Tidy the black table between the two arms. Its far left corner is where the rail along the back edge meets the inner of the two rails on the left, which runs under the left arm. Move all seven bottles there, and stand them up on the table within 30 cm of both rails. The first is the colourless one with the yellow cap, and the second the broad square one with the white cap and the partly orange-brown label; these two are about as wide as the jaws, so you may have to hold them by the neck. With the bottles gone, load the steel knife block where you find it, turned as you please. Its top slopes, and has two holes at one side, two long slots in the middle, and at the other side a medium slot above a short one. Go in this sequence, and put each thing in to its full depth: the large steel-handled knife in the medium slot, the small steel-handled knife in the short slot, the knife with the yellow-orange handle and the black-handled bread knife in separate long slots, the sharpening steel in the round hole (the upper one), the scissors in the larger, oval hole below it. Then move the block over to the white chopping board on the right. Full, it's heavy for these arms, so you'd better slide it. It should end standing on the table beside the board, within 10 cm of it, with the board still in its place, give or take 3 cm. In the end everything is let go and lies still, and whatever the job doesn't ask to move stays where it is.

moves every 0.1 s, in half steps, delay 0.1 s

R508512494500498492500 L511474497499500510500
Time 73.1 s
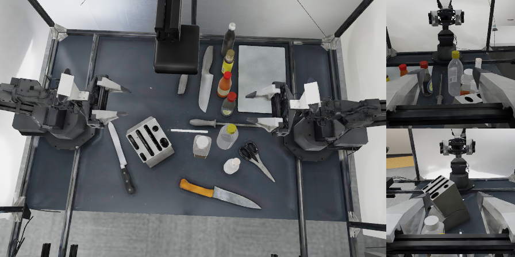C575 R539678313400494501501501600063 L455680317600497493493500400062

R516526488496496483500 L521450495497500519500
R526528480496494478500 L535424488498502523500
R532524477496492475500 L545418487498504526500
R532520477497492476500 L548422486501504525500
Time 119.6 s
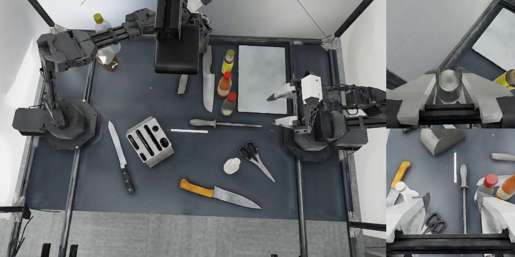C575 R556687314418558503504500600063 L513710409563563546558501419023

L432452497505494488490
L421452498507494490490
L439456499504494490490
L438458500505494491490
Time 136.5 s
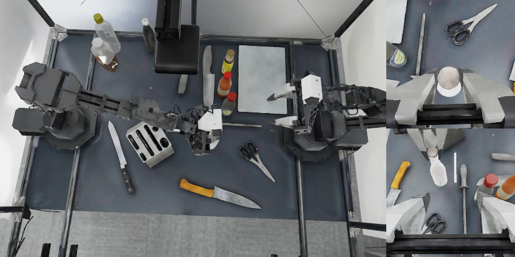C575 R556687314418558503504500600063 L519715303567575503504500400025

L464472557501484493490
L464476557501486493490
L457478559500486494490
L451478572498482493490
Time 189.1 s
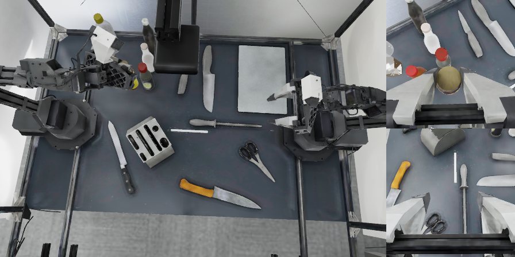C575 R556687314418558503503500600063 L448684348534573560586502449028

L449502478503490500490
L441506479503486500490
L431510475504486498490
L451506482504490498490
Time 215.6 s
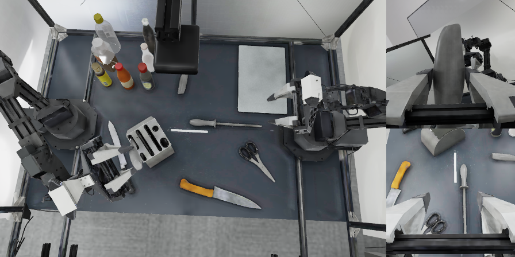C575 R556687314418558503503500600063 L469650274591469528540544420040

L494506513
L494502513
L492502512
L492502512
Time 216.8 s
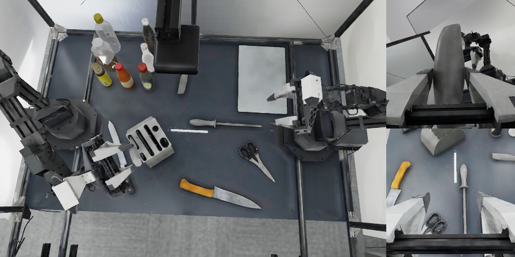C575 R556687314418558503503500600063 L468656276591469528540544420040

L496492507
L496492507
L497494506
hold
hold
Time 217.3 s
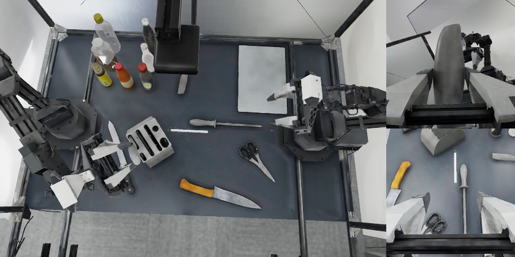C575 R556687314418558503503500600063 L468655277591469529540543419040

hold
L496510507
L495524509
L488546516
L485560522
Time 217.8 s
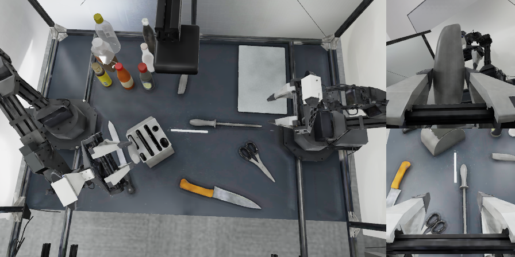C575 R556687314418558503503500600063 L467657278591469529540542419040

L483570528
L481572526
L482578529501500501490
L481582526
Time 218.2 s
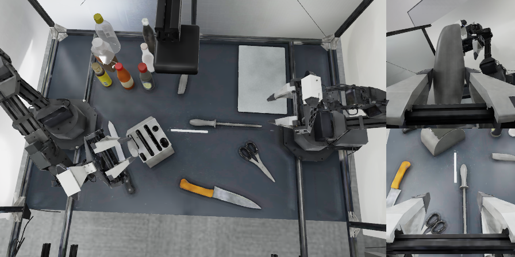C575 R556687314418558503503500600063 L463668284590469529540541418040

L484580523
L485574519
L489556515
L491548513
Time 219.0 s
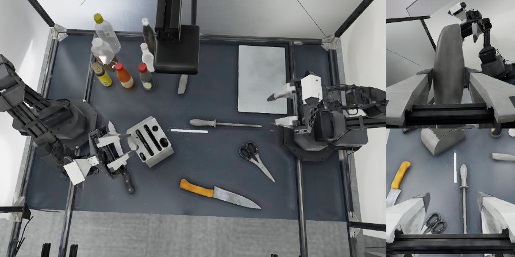C575 R556687314418558503503500600063 L459685290591469528540540418040

L496530507
L496524507
L496524507
L496526507
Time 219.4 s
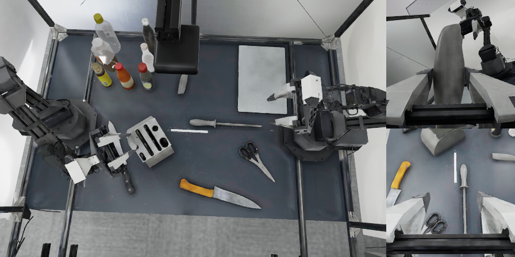C575 R556687314418558503503500600063 L459687291591469528540540418040

L496526507
L497522506
L497518503
L499514504
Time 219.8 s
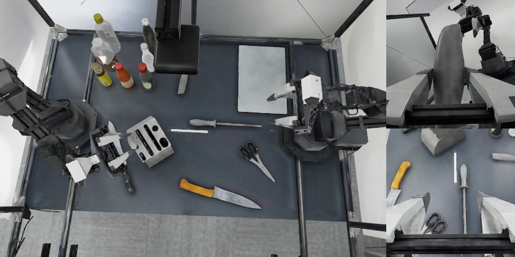C575 R556687314418558503503500600063 L458689291591469528540540418040

L499512504
L499512504
L500512503
L499510501
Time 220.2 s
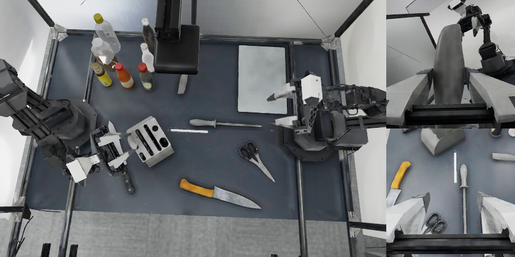C575 R556687314418558503503500600063 L458690292591469528540541418040

L499504501
hold
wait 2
R486508509499510499500 L501502501500500500514
R474518520497518497500 L500502500500500500512
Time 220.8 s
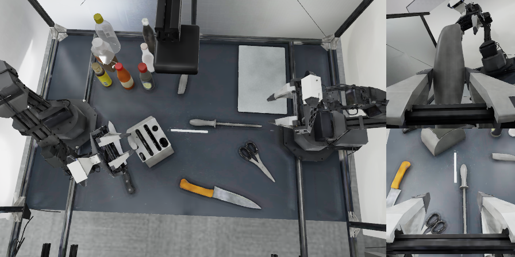C575 R556687314418558504505501600063 L458691292591469529540542419040

R456532530498526496500 L500500500499500499510
R447544541497532494500
R460532529500522494500
R460532529500524494500 L481508494
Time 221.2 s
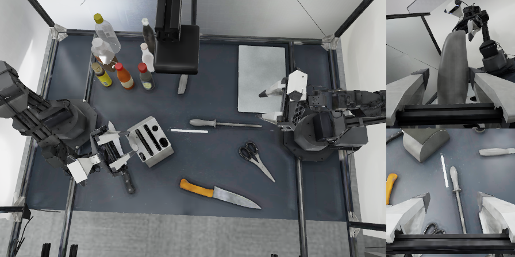C575 R549692320421559515522504597063 L458691292591469529540542419051

R454538536497530494500 L460514488
R460528526500522497500 L463514488
R459528530501522496495 L458514486497500503500
R452530535498528496495 L453518487493498507500
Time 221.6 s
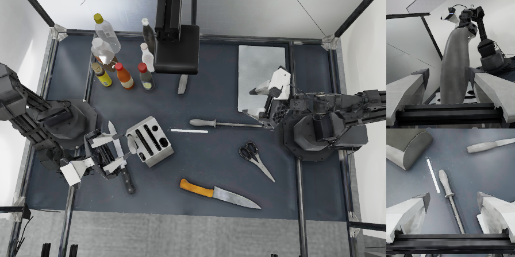C575 R542698325427562526538506592062 L452692290591469529540542418051

R457522529500524497500 L460516485495502506500
R453518533501524499500 L474510490488502513500
R447522538501528499500 L489506498481500521500
R453520533501524499500 L494500497481502518500
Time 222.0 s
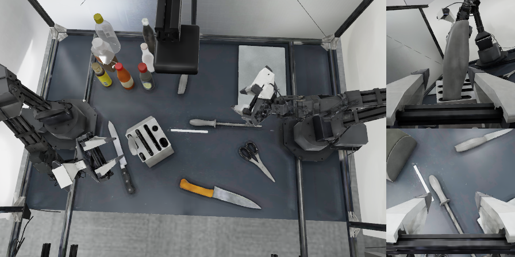C575 R535705330434566536554507584058 L447695288592476530538540417051

R452518538501526501500 L492494490477504519500
R447520541501530501500 L491492486474502522500
R452516538500526500500 L492492485477502519500
R451518539500528500500 L488492481477504519500
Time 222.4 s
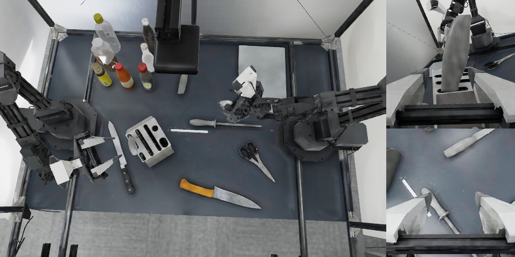C575 R526711335443568546567507574058 L445695288594491532533535412051

R445520542500532500500 L483488477474504522500
R451516539501528501500 L482488475475504521500
R451516542501528501500 L480486474475502521500
R447520544501530501500 L479486473474502522500
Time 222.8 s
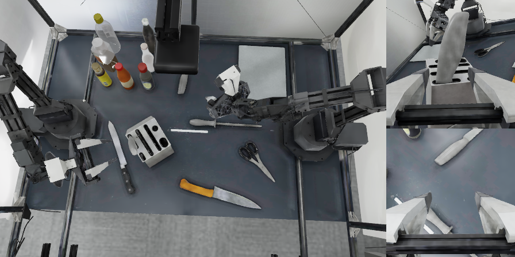C575 R518718341453570554579506561058 L442695286594507532529528408051

R454514539501528501500 L480484474477504519500
R452514540501530501500 L482486475474504522500
R447516544500536500500 L482486475471504525500
R459506536500528500500 L486488479477504519500
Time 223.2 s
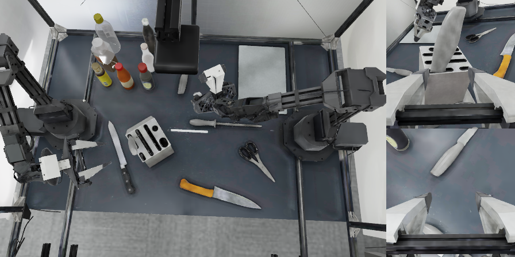C575 R510724346463571560587506548058 L439694283593522530526521406051

R461504534499530501500 L489488479475504521508
R455506540499538501500 L491488481471504525508
R452508543497544500500 L492488482469504526508
R455506543497544500500 L497488486471502523500
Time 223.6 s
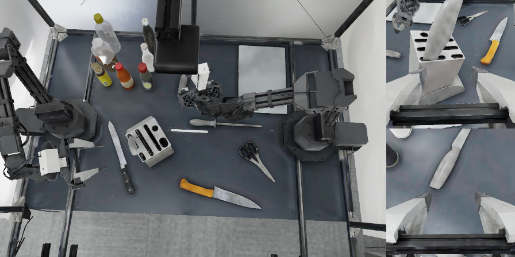C575 R501731353480574565596503527058 L436694281588541524522510403058

R461498543497546500500 L501490490482502514500
R462496539497546500500 L504488493490500505500
R466494537497544500500 L504488493
R470490535499538501500 L505486494
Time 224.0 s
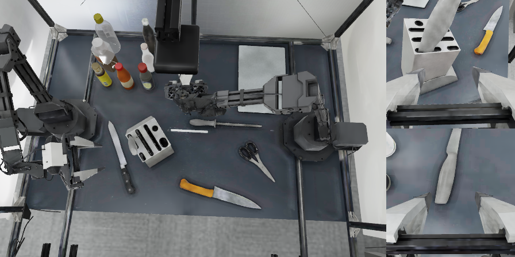C575 R494736359500576565600499501058 L435694280584551520521503402061

R480482528500530503500 L505488494
R488484522502518504500 L505488494
R492484515502510507500 L505490494
R496486513503506506500 L504492496
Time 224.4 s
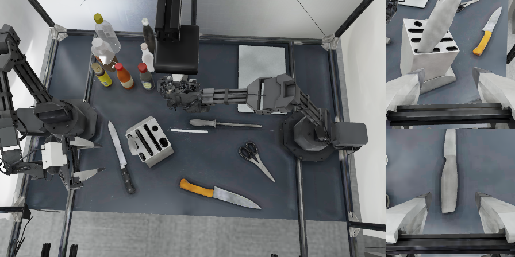C575 R491740363511577563599497486058 L436693279584551519521502402061

R495482514503504506500 L503496497
R495480514502504507500
R495478514502504507500
R495478514503504508500
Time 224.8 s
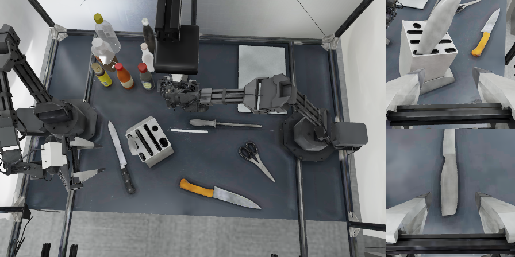C575 R491744364513577562599496484058 L436692279584550519521501402061

R495474512505504507500
R495470509505504507500
R495466509505502507500
R496462507505502507500
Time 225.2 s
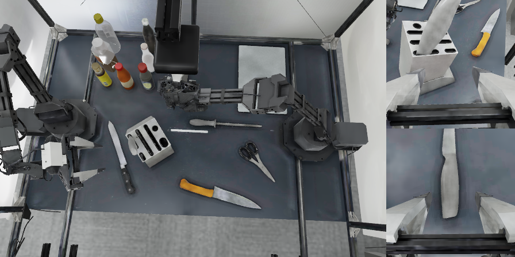C575 R491746365514577562598497483058 L436692279584550519521501402061

R496462507505502507500
R496462507505502507500
R496466507503500506500
R496468504503500506500
R497474503
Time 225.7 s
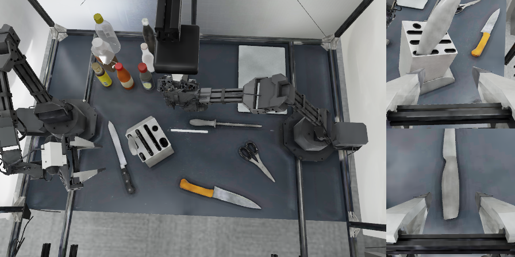C575 R491744365513576563598498482058 L436692279584550519521501402061

R500488503
R500494500
hold
hold
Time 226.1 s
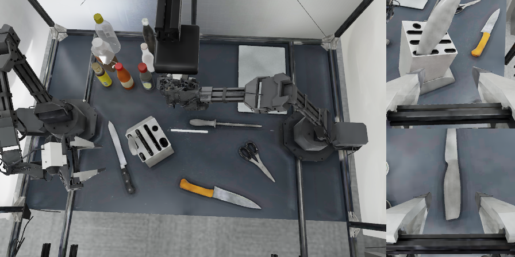C575 R490741365512576564598499482058 L436692279584550519521501402061

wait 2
R500506503
R500510506
R502516510
R503520511
R503526511
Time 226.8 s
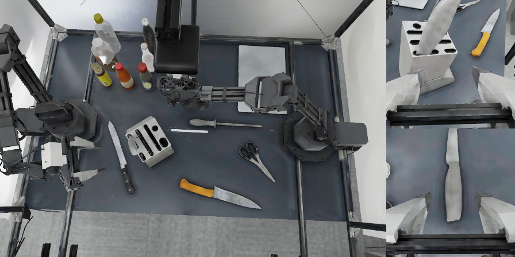C575 R490741367511576564598501482058 L436692279584550519521501402061

R505530510
R506534508
R507536507
R509540505497502494500
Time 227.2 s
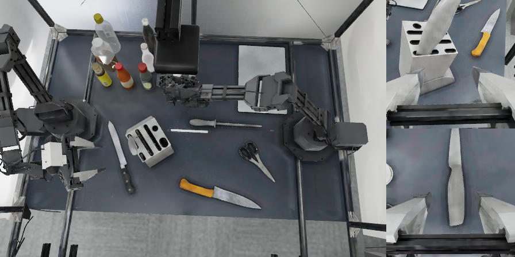C575 R489741368510576564598502482058 L436692279584550519521501402061

R510542504497500494500
R509546505497500494500
R509548502498500493500
R509548502498500493500
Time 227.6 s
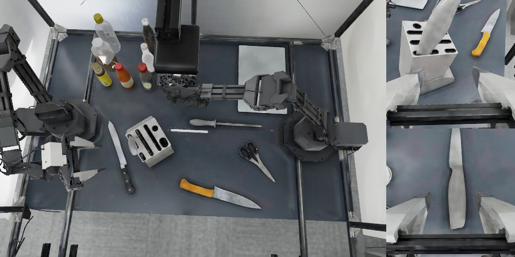C575 R489744370509577564598503482058 L436692279584550519521501402061

R510544504498500493500
R510546504498500493500
R512546505498500493500
R510546504498500493500
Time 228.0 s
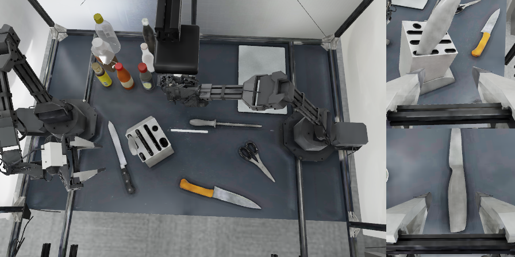C575 R489746371509577564598503482058 L436692279584550519521501402061

R511546502498500493500
R511546502498500493500
R511542502498500493500
R511542502498500493500
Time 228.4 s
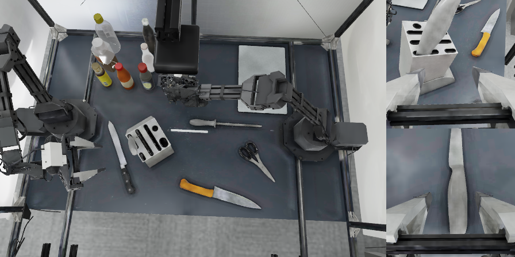C575 R489749371509577563598503482058 L436692279584550519521501402061

R510544498498500493500
R511546497498500493500
R510548498498500493500
R511546497498500493500
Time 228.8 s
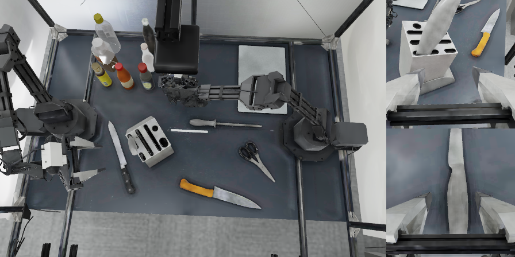C575 R489752372510577563598503482058 L436692279584550519521501402061

R511544497498500493500
R510542498498500493500
R513542498498500493500
R511540497498500493500
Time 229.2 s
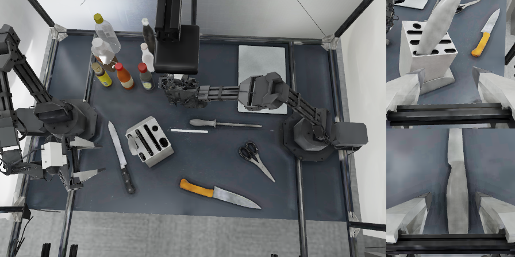C575 R489755372510577563598502482058 L436692279584550519521501402061

R513542498498500493500
R513544498498500493500
R513544498498500493500
R513542498498500493500
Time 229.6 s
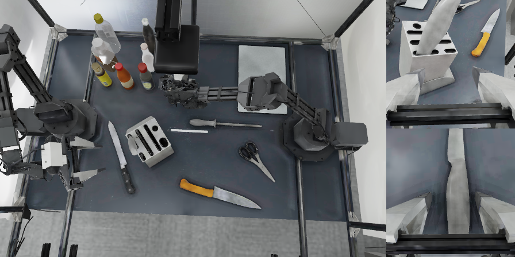C575 R489757372510577563598502482058 L436692279584550519521501402061

R513536498498500493500
R513534498498500493500
R513530498498500493500
R514532497498500493500
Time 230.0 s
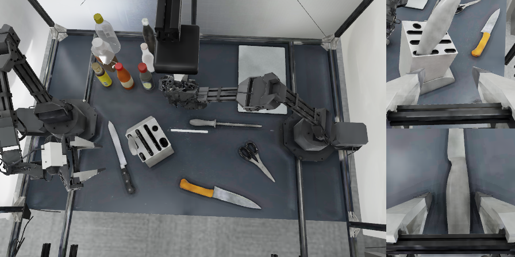C575 R489758372510577563598502482058 L436692279584550519521501402061

R513532498498500493500
R513528498498500493500
R511528497497502494500
R500500500500500500500
R500500500
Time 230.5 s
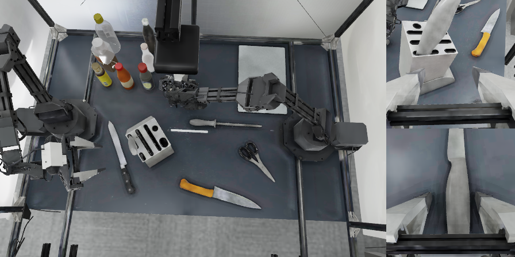C575 R489758372510576564598502483058 L436692279584550519521501402061

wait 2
R499500499500500500460
R499500499500500500460
R497500497500500500460
R499500499500500500470
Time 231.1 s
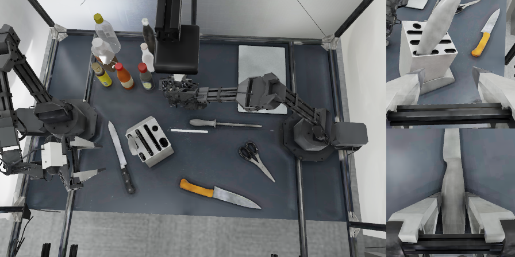C575 R489758372510576564598502483031 L436692279584550519521501402061

R499502499500500500470
R497500500500500500470
hold
hold
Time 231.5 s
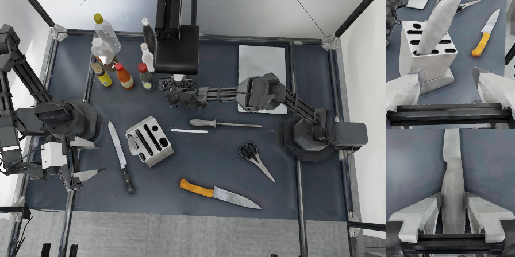C575 R489758372510576564598502482031 L436692279584550519521501402061

hold
hold
R504480498
R511456494497500497490
R510430474490502505490
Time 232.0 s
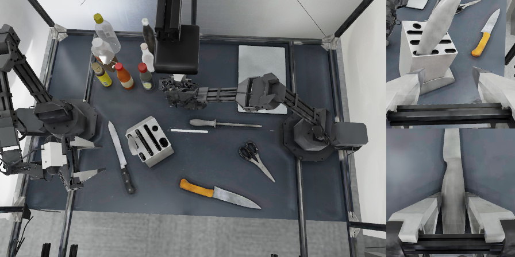C575 R490758372511576564598501482031 L436692279584550519521501402061

R509404457488502513490
R505394432480504522490
R500392405474502528490
R498392393472500531490
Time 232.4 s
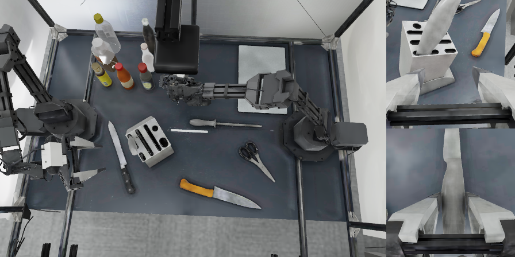C575 R491745365507583555598506479031 L436692279584550519521501402061

R499394388473500532490
R501396392473502532490
R502396394470504533490
R502400394470504533490
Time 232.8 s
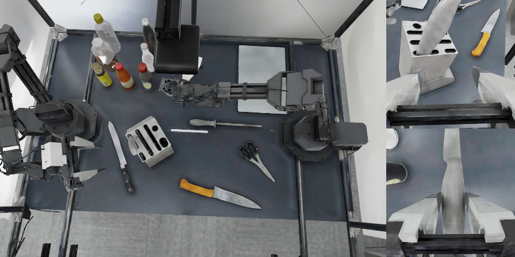C575 R491728347492591541595520475031 L436692279584550519521501402061

R502400394470504533490
R502402391472504531490
R501402390472504531490
R502406391473506530490
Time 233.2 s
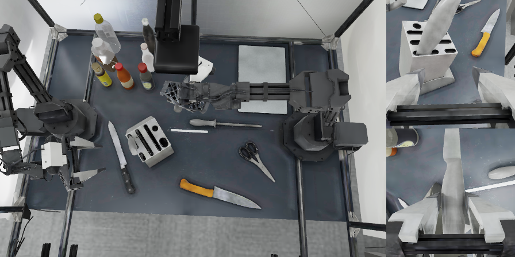C575 R490712330476594525589532467031 L436692279584550519521501402061

R501406390475508531490
R501404390475510531490
R496402388475510534490
R495400387475510534490
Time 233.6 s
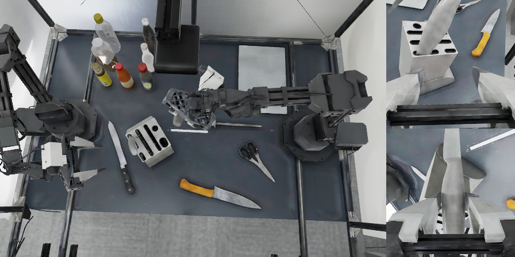C575 R490698312462591513580540455031 L436692279584550519521501402061

R493398388475512534490
R493400388475512534490
R493400388475510534490
R486418403477508531490
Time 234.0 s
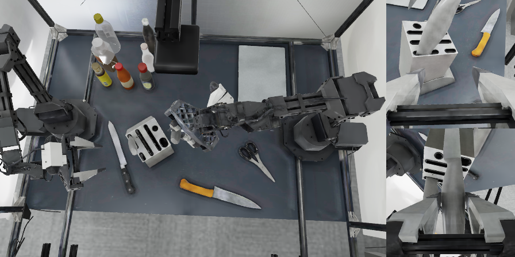C575 R489682294447584504567545441031 L436692279584550519521501402061

R478436412480506528490
R474448419483504528490
R480466444489500517490
R472484442489498517490
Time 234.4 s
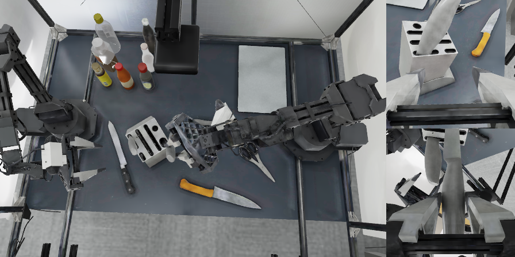C575 R486672279434575498556548433031 L436692279584550519521501402061

R459492441487500520490
R454496434487500523490
R466494442491498519490
R469498450492496515490
